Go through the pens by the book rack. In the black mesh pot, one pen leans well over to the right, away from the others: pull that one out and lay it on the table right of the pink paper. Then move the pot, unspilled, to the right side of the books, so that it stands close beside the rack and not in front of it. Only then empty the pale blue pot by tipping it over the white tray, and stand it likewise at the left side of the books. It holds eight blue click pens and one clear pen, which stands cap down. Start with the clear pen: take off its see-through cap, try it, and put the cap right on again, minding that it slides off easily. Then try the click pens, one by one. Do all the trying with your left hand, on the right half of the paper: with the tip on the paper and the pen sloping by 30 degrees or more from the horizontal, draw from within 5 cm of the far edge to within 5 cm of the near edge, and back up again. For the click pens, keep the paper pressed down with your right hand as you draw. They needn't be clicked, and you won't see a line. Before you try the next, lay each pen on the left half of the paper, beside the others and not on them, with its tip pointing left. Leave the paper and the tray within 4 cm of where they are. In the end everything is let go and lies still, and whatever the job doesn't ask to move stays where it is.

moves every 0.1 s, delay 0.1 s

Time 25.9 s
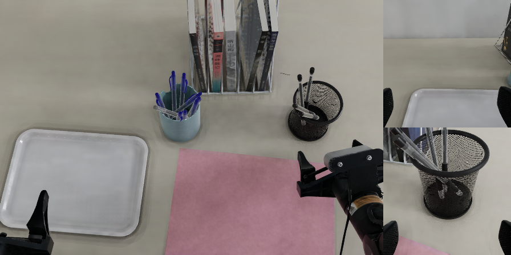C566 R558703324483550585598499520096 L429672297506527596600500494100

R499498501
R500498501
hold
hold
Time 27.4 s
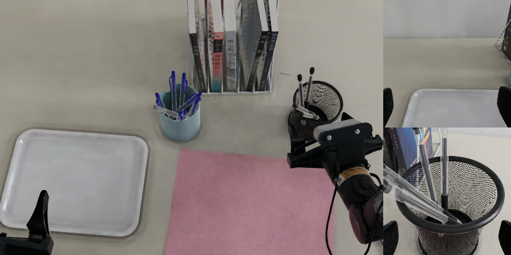C566 R555704339482543589598499520096 L429672297506527596600500494100

R497504517
R497505512
R498507509
R498507506
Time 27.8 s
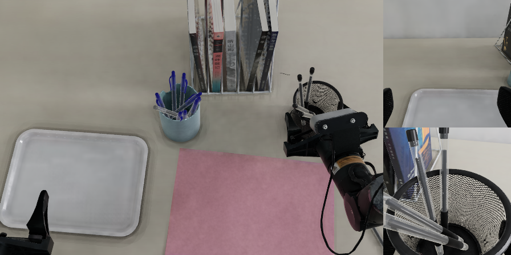C566 R554704344482541589598499520096 L429672297506527596600500494100

R499506503
R499505501
R500505501
R500505501499500500494
R500505501499500500494
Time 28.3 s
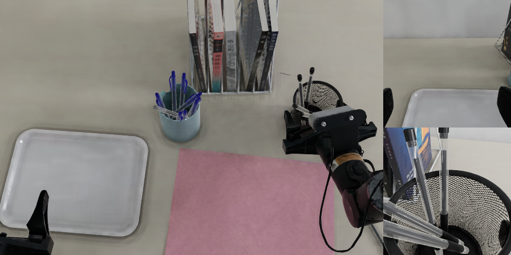C566 R554704345482541589598499520095 L429672297506527596600500494100

R499503500499500500488
R499501501500500500488
R500501500500500500488
R501501500500500500488
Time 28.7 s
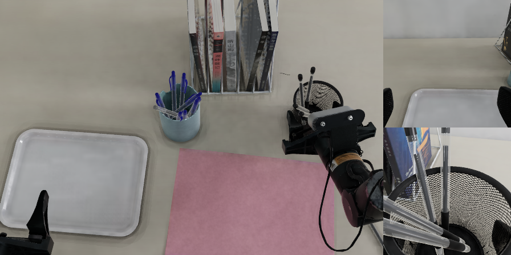C566 R554705345482542589598500520083 L429672297506527596600500494100

R500501500500500500494
R499501500500500500494
R500497500500500500494
R501494500500500500504
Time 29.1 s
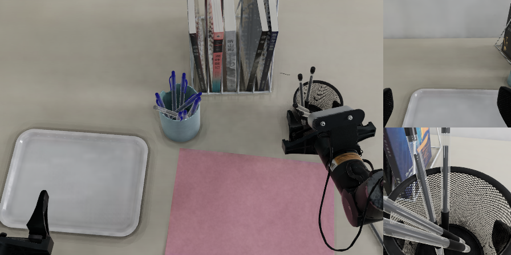C566 R554705345482542589598500520083 L429672297506527596600500494100

R501490500
R500486500
R500485501
R500483502
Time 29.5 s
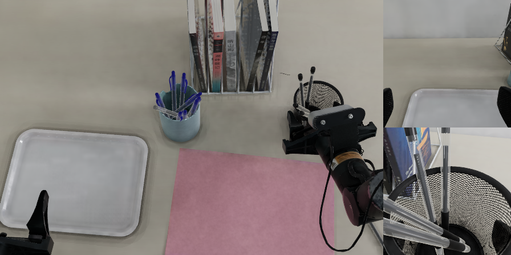C566 R554705344482544588598500520083 L429672297506527596600500494100

R500485502503500500500
R499487502504499500500
R499489503504499500500
R499490503504499500500
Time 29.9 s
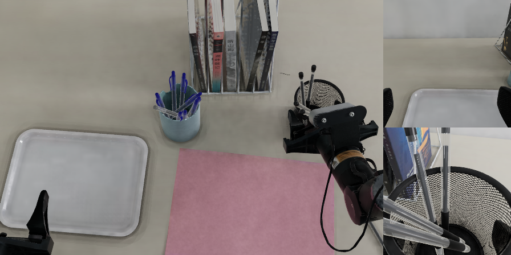C566 R554703344482545588598500520083 L429672297506527596600500494100

R499490503504500500500
R500490503504500501500
R500490502504500501500
R499492502
R500496501
hold
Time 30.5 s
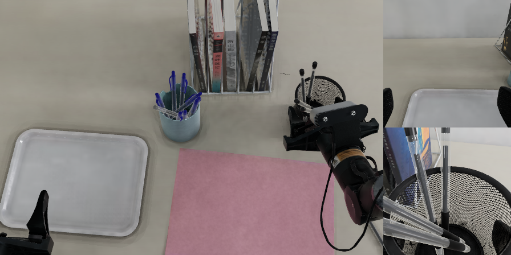C566 R554701345482542589598500520083 L429672297506527596600500494100

hold
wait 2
R501501502499498501500
R501502505499497501500
R501501513499493503500
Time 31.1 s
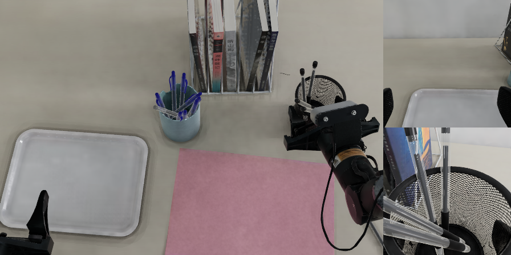C566 R554701345481541589598500521083 L429672297506527596600500494100

R501501520499490504500
R501502524498486504500
R501503525498484503500
R501504525498482500500
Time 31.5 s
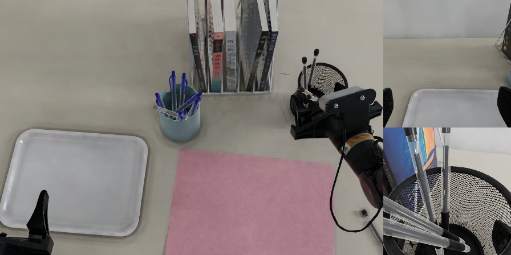C566 R555699352469539587595504532083 L429672297506527596600500494100

R501504524498481498500
R502505524499481495500
R502505525499481494500
R502506527499485494500
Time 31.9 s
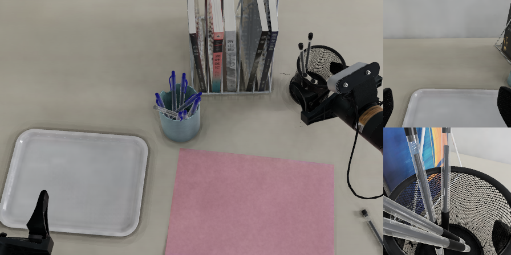C566 R554699361451539578585503552083 L429672297506527596600500494100

R503506530498490495500
R502507533498496496500
R503507532498499498500
R502507526
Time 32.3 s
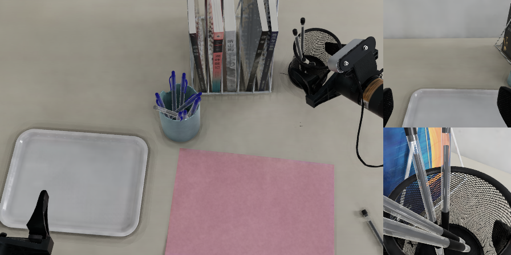C566 R555699371444540572579499562083 L429672297506527596600500494100

R501506521
R500506519
R500505515
R500505510
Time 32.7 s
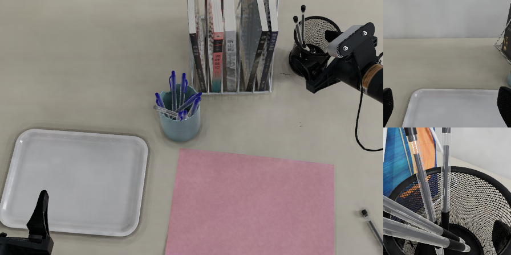C566 R555700377444541572579500562083 L429672297506527596600500494100

R501505506
R501508504
R500510504
R501509503
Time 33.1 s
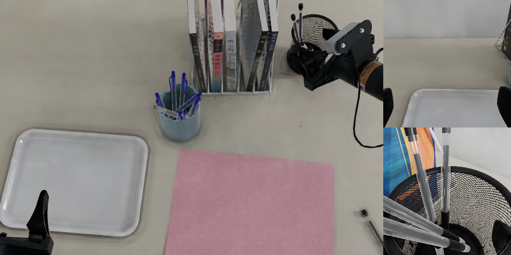C566 R555701378443541571578500562083 L429672297506527596600500494100

R501509504
R501509505
R501509505
R501508505
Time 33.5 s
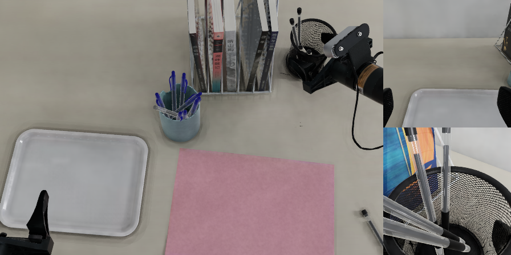C566 R555704378443542571578501562083 L429672297506527596600500494100

R501505505
R500503505
R500502504
R500502504
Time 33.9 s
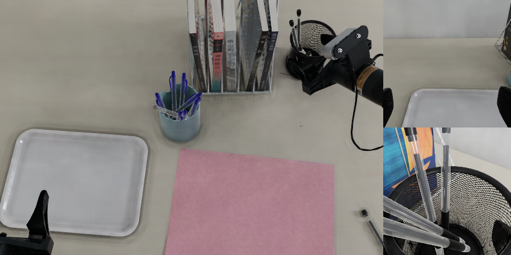C566 R555705378444542571578500562083 L429672297506527596600500494100

R500503503
R500502503
R501502503
R501502502
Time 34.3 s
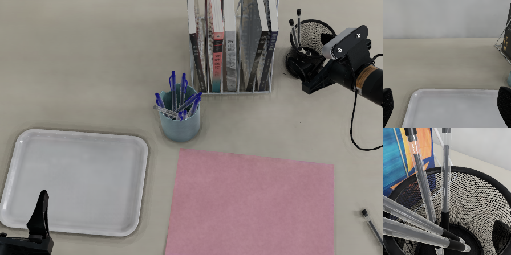C566 R555705379444542571579500562083 L429672297506527596600500494100

R501502501
R501502500
R501502500
R501502500
R501502500
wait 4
R501501500500500500516
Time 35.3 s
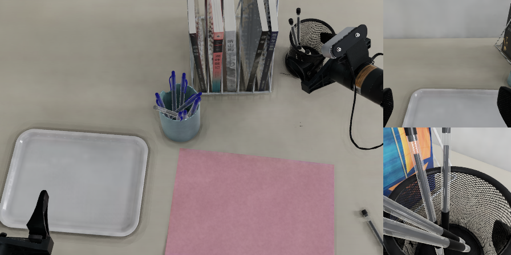C566 R555705379444542572579500562083 L429672297506527596600500494100

R501501499500500500516
R500501499500500500510
hold
hold
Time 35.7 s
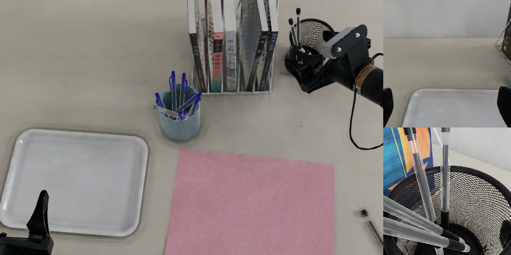C566 R555706379444542572579500562098 L429672297506527596600500494100

hold
R503499497
R506498494
R511497487
R514495481
R519491474
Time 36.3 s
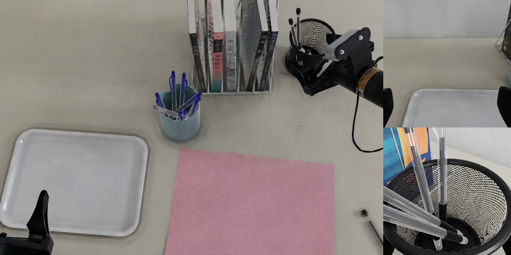C566 R557706377445542572580501561098 L429672297506527596600500494100

R521490470
R520489466501501498500
R517489464500504496500
R504489464499508493495 L505502502498502498500
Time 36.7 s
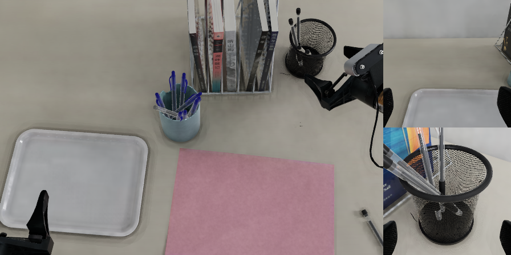C566 R564704368447543573580500559098 L429672297506527596600500494100

R494489467497512490495 L509504504497504496500
R489490468496515488493 L520508509493507492500
R483491467495514487495 L529510513490510488500
R484491466494513488493 L535513516488510486500
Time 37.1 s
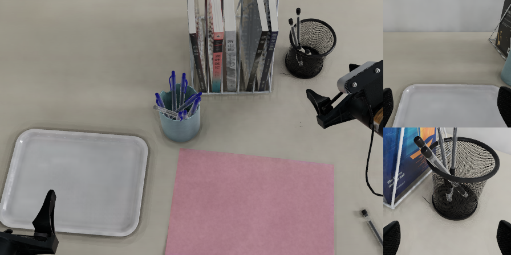C566 R563701358459550577586493550092 L432674298510531595600497491100

R485492466493512489495 L538513517487509486500
R491495476494508493500 L527506513492505489500
R491496476493506496495 L527505514493504491500
R489495473492506497495 L531508516491504492500
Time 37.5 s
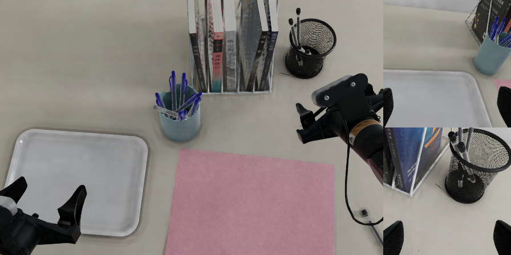C566 R557697347477560577591484539085 L443681302527544586596481480100

R489495476493505498500 L528507514493503494500
R489496475492505500495 L529507516495501496500
R488495474491505502495 L532510517495501499500
R489496475491504503500 L528510517496500500500
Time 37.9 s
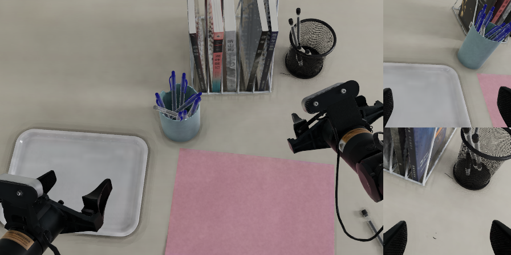C566 R553696341482565574592485536079 L452684305534550579594474477100

R488496474490503505495 L528510518499498501500
R487496473489503507495 L532512518500498503500
R488496475489504508500 L530511517501497503500
R487495475489503509495 L530512518504495505500
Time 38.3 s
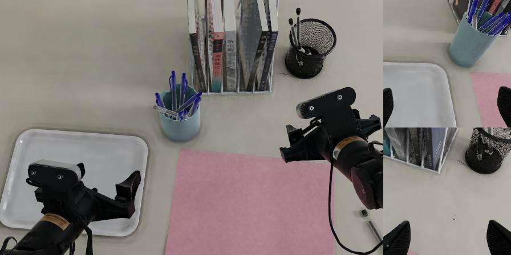C566 R549694332482573566595495532073 L464690311532556576594476478100

R487494476489503511500 L532513519506495507500
R487493478490502512500 L530512518507494507500
R486492479490501514495 L530512518509492508500
R486491480490502515495 L532513518511490509500
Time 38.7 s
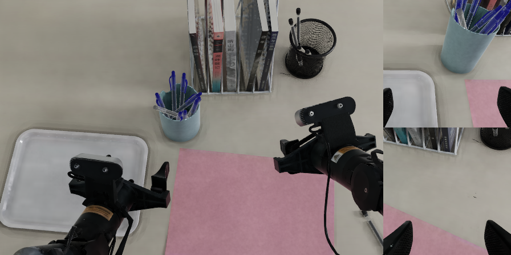C566 R544693324476578557596510528067 L475695316525554580597484481100

R490492484492502513500 L527510515510491508500
R489492482491502515495 L526510515512489508500
R488491480491502517495 L526511516514487508500
R491494484493502513500 L519508511511490505500
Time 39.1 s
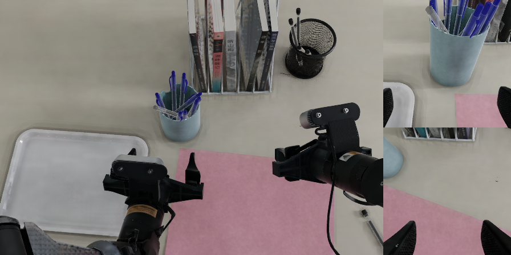C566 R541691319466579550594525524062 L484699321513548587599494488100

R490496482493502514495 L511504507508492504500
R489496479491503517500 L508503506507493503500
R488495477491503519494 L506502504505496502500
R488494478492502519495 L503501501503498501500
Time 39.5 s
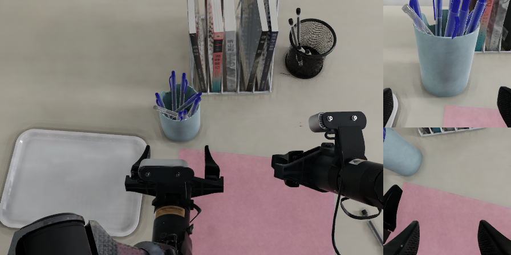C566 R537688313453575545588545516055 L490703325502538592600500498100

R490495482494502515500
R492495486495502513495
R493496488496502511500
R494497489497501510500
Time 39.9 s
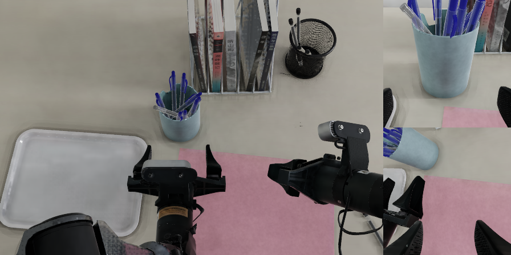C566 R534687308442570542579560510048 L491703325501537593600500499100

R494497489497501510500
R495497490498501508500
R495497491498501508500
R495497491498501508500
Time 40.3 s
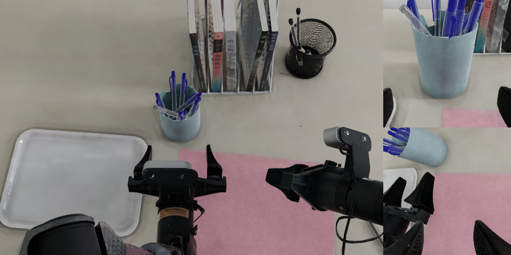C566 R532686306436565542573568506047 L491703325500536593600501499100

R497498493498500506500
R498498494499500503500
R499499496
R499499496
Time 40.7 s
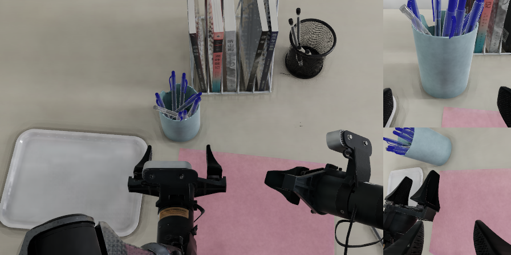C566 R532685304434562542570572504047 L491703325500536593600501499100

R499500496
R499500496
R499501497
R499500498
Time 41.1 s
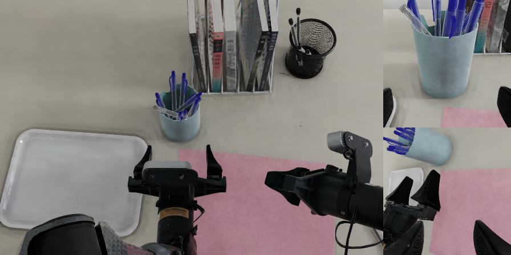C566 R532685304434562542570572504047 L491703325500536593600501499100

R499500498
hold
hold
hold
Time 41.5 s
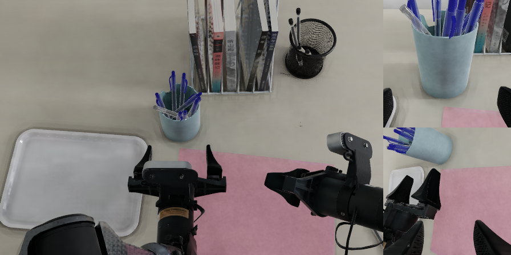C566 R531685304433562541569572504047 L491703325500536593600501499100

hold
L499500505
L499500510501500500500
L499502522502499501500
L500504532503500501500
L500505538504501501500
L500505539504501500500
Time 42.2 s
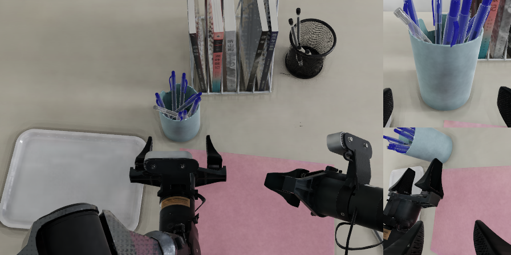C566 R531685304433562541569572504047 L491704332499534594600501501100

L501504535
L501503531
L501502523
L501503516
